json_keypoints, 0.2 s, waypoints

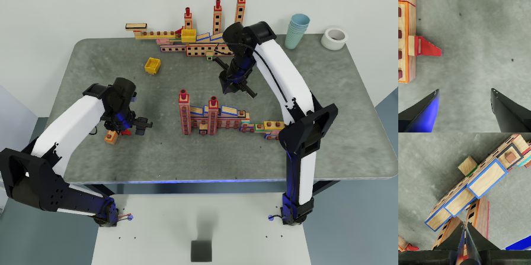R 360 -90 211, 6 24 -97, -72 -67 -21, 0. L 270 234 116, 15 2 -99, -16 -99 -4, 53. Camera -125 -9 823, 48 1 -88, -1 -100 -1
{"right": {"points": [352.3, -119.0, 327.6, 366.9, -83.2, 213.6, 352.6, -96.5, 209.3]}, "left": {"points": [252.0, 231.4, 234.7, 263.6, 197.6, 114.4, 275.6, 270.0, 117.7]}}

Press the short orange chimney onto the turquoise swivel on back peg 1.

{"right": {"points": [353.3, -119.2, 328.5, 367.2, -83.3, 214.4, 352.9, -96.6, 210.2]}, "left": {"points": [310.8, 303.0, 214.9, 286.3, 272.7, 95.5, 303.7, 344.7, 96.6]}}
